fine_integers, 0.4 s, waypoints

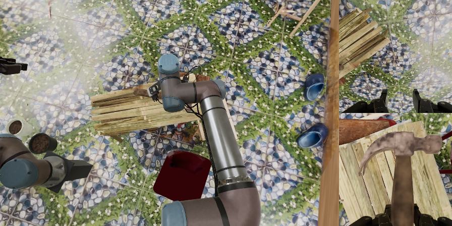R 582 43 120, -1 0 -100, -97 -24 1, 37. L 372 517 433, 49 1 -87, 0 100 1, 44. Camera 286 -87 959, 25 11 -96, 40 -92 0
58151,4275,11962,24691,-19308,-20,3679,37207,51669,43275,-11,26264,138,4373

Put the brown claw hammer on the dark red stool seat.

58143,4270,12393,24676,-19467,-25,25,37207,51670,43275,-10,26264,139,4421
